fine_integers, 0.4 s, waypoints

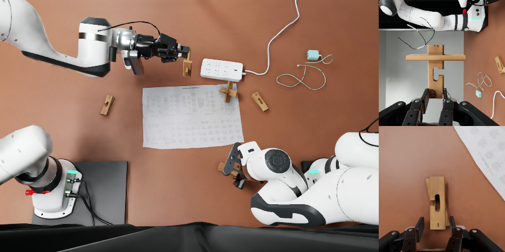R 10 -177 32, 6 13 -99, 90 -43 0, 48. L 377 28 314, -17 -99 0, -1 0 -100, 27. Camera -165 29 1102, 33 -1 -94, -1 -100 1
950,-17746,3236,-25882,-16295,-1905,4806,37673,2839,31390,-1727,-21308,21327,2670

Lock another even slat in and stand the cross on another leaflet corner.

991,-18006,3192,-25947,-16251,-1933,4816,37707,2912,31344,-1637,-21200,21405,0
